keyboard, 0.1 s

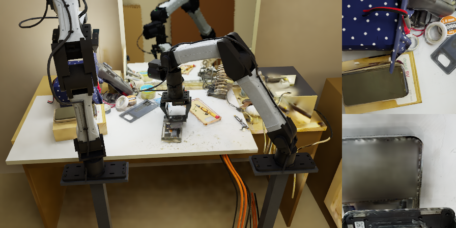R 25 742 1032, 8 99 -6, 99 -9 -6, 69. L -305 466 1027, -3 88 47, 100 -1 7, 98. Camera 788, 0 58 81, 100 0 0

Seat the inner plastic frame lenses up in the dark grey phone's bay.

R> s1 x7
